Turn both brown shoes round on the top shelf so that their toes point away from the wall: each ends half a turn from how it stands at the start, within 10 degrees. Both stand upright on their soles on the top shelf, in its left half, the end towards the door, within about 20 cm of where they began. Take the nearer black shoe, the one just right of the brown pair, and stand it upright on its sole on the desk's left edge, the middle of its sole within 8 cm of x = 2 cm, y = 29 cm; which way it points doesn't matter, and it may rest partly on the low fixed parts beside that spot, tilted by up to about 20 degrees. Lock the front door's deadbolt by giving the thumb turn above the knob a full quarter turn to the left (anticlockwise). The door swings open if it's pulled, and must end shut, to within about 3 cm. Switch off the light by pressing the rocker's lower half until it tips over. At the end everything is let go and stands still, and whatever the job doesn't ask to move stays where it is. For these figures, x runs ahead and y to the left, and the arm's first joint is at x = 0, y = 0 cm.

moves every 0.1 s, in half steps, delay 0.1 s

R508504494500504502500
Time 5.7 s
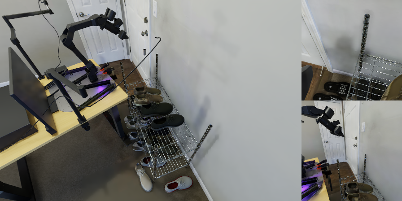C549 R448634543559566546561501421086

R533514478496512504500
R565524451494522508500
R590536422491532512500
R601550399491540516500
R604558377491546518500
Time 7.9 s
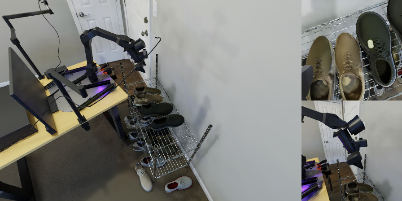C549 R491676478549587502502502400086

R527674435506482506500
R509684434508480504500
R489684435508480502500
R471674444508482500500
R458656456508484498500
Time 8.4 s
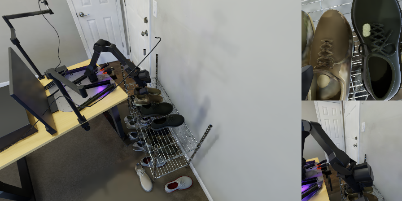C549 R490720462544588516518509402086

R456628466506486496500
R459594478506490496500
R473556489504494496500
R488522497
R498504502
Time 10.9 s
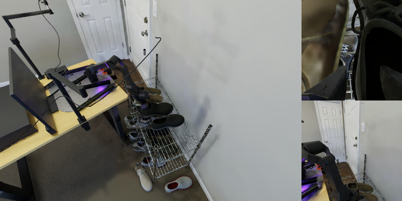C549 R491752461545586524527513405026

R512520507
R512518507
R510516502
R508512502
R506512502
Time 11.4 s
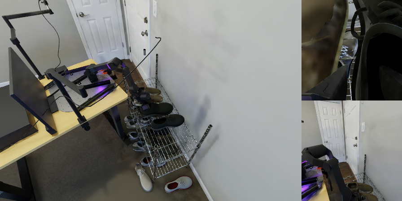C549 R493756462545586524527513405026

R508512502
R508510502
R506510502
R506510502
R504510502
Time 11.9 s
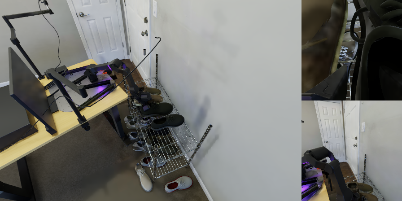C549 R494759463545586524527512405026

R506508502
R504508500
R506508502
R506508502
R506508502
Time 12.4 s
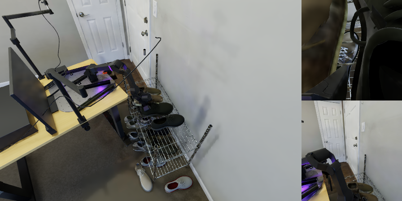C549 R496761464545586524527512405026

R506506500
R504508502
R502506500
R502506502
R506506500
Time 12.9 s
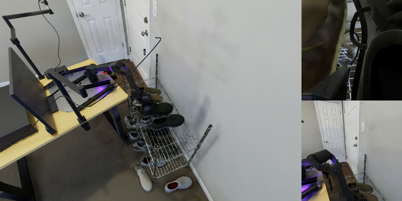C549 R496762464545586524527512405026

R504506502
hold
R500502500500500502473
R498502500500500502473
R500500498500500500488
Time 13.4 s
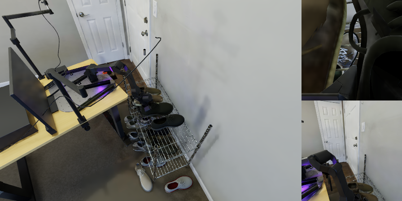C549 R497763464545586524527513404007

R498502502500500500493
R498500500500500500493
R500500500500500500493
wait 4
R500494500
R500488500
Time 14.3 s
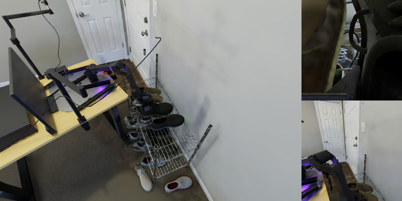C549 R497763464545586524526512404007

R500474502
R502462500
R502434500
R498410500
R494394502
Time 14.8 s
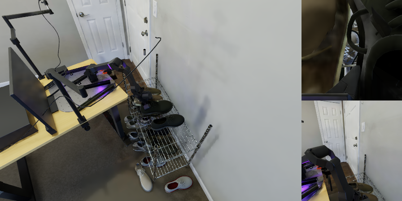C549 R495751464543587524526513404006

R494390502
R494386500
R494386502
R494384504498502498494
R494386508498504498494
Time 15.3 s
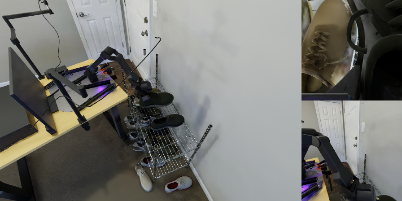C549 R494724465544587523526513404006

R489388513496506496494
R485388515494508494494
R479392523492512492494
R475392527492514492494
R464398532493518490494
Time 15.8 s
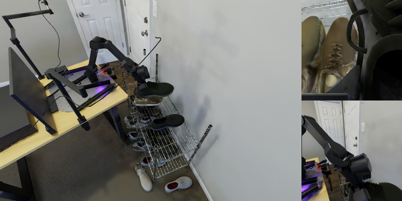C549 R490697469549586515519507402006

R458400534493520486494
R452406534495522482494
R446408531497524480494
R436414529499526478494
R430416529499526476494
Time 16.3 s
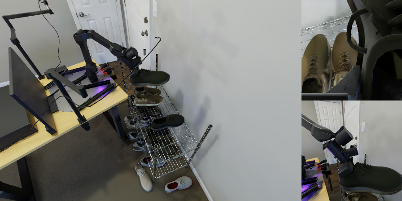C549 R477674478562578501500501400006

R429430522501526474494
R433438517505524474494
R458464508505516484494
R482478503502506490494
R494490502
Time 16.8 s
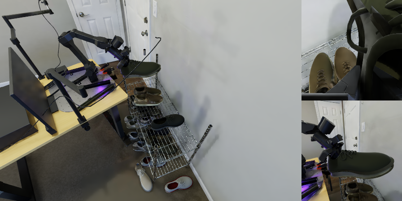C549 R465663481573568491484504401006

R494490500500502496494
R494490500500504494494
R494490502500504494494
R496492500
R500492500
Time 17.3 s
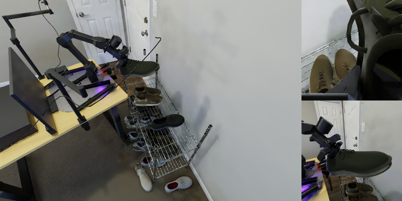C549 R463661482574566490483505402006

R502494500
R502494498
R502494498
R502494500
R500496500
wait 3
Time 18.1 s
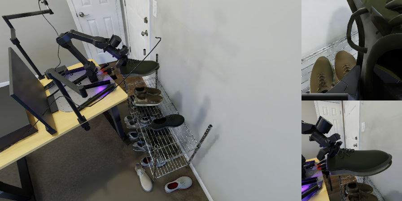C549 R463661482575566490483505402006

R504496506
R513488525500494500494
R525476551500486498494
R534466578500478496494
R537458604500474496494
R536452630500470496494
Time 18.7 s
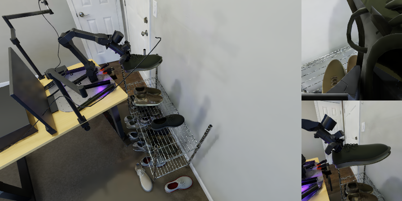C549 R470655496577564500497504400006

R528448652500466494494
R517446671500462494494
R503446686500460494494
R482448697502460492494
R460452698504462494494
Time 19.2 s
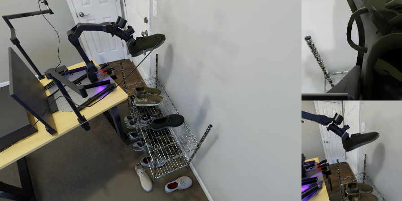C549 R473642540576560526529504405006

R442456691504462494494
R427460681504464494494
R418470660504468496494
R417474638504472498494
R424480608504478498494
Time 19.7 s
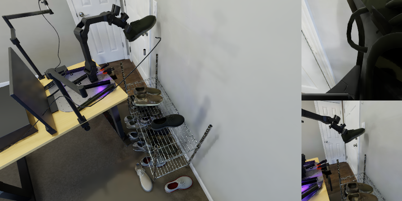C549 R455633584566556550557506418006

R438484579502484498494
R462490544502490498494
R487498515
hold
hold
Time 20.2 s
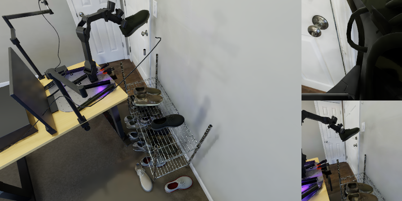C549 R446631595563554556563506423006

hold
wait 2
R502496502
R504494500
R506492500
R508494500
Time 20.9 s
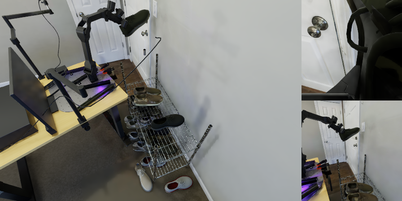C549 R447631595563554556563506423006

R506496500
R504494502
R506494500
R506494502
R508494500
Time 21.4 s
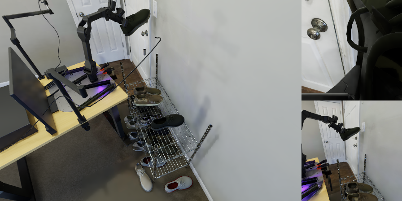C549 R448629595563554556563506423006

R506496500
R506498500
R506496502
R508498504
R508498502
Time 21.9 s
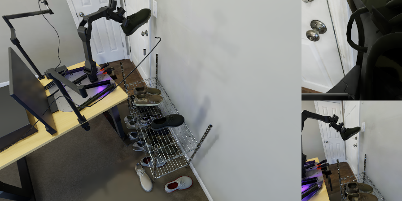C549 R450629596563554556563506423006

R510498502
R510500502
R508500504
R508500502
R506498502
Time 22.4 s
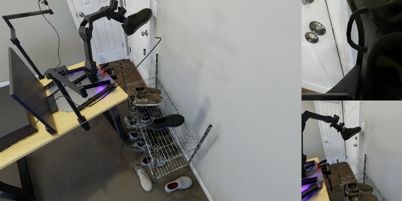C549 R452629597563554556563506423006

R506498502
R508502502
R508500504
R508500504
R506498502
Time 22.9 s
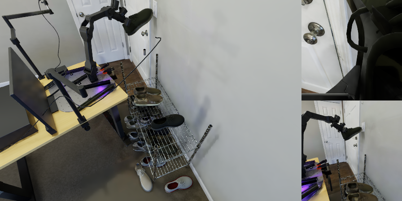C549 R454629597563554555563506422006

R506498502
R508500502
R508500504
R510500502
R506498502
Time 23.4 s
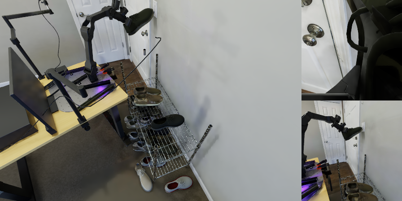C549 R455629598563554556563506423006

R506500502
R508500502
R510502504
R510498504
R506498502
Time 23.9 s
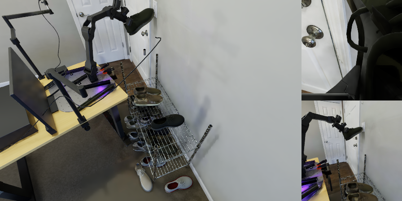C549 R457629599563554556563506423006

R506500500
R508500502
R510498502
R500500500
R500500500
